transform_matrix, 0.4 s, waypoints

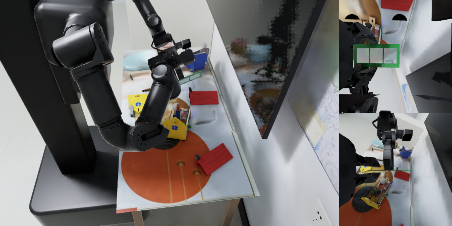R 295 53 270, 20 56 -80, 27 -82 -51, 22. L 350 80 244, 27 -81 -51, -18 -57 80, 90. Camera 194 -895 1032, 7 70 -71, 100 -9 0
right matrix: 0.942 0.272 0.195 0.295 0.119 -0.818 0.563 0.053 0.313 -0.508 -0.803 0.270; gripper: 0.022
left matrix: 0.944 -0.183 0.273 0.350 0.126 -0.568 -0.814 0.080 0.304 0.803 -0.513 0.244; gripper: 0.090

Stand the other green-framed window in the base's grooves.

right matrix: 0.944 0.267 0.194 0.294 0.116 -0.819 0.562 0.053 0.309 -0.508 -0.804 0.268; gripper: 0.000
left matrix: 0.944 -0.183 0.275 0.350 0.127 -0.568 -0.814 0.080 0.305 0.803 -0.512 0.244; gripper: 0.049
